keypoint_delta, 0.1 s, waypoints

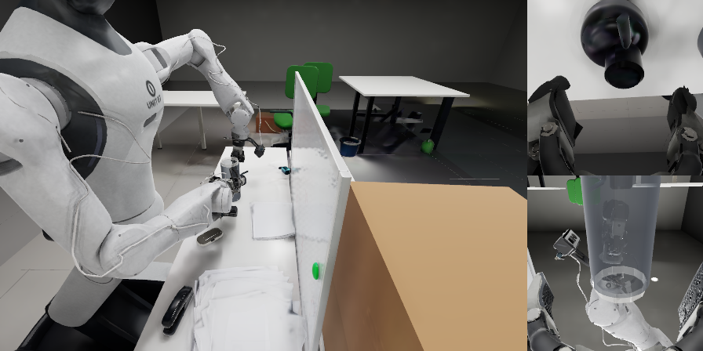R -142 513 878, 5 28 96, -100 0 5, 119. L -132 551 1070, -15 99 1, -12 -1 -99, 84. Camera 646, 0 49 87, 100 0 0

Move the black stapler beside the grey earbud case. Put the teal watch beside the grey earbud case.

R489490430506500499498500501 L524460510501500496503500504
